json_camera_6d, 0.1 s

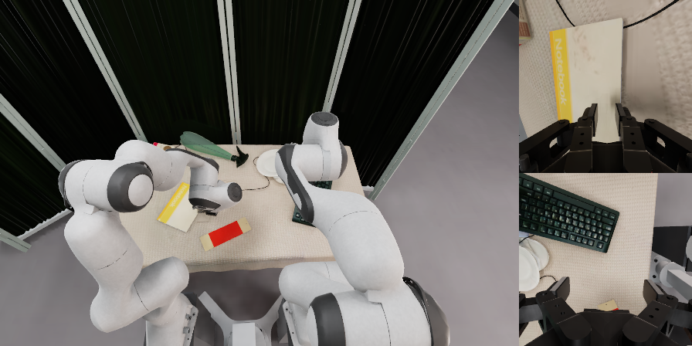R 163 45 1003, -1 57 82, 2 82 -57, 85. L -268 155 1241, -56 27 78, 73 60 32, 22. Camera 1152, 1 -57 -82
{"right": {"position": [0.163, 0.045, 1.003], "rotation": [1.000, -0.009, 0.024, 0.022, 0.823, -0.568], "gripper": 0.085}, "left": {"position": [-0.268, 0.155, 1.241], "rotation": [0.381, -0.756, 0.532, 0.734, 0.597, 0.323], "gripper": 0.022}}

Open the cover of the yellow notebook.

{"right": {"position": [0.163, 0.045, 1.003], "rotation": [1.000, -0.009, 0.024, 0.022, 0.823, -0.568], "gripper": 0.085}, "left": {"position": [-0.264, 0.159, 1.245], "rotation": [0.381, -0.756, 0.532, 0.734, 0.597, 0.323], "gripper": 0.022}}
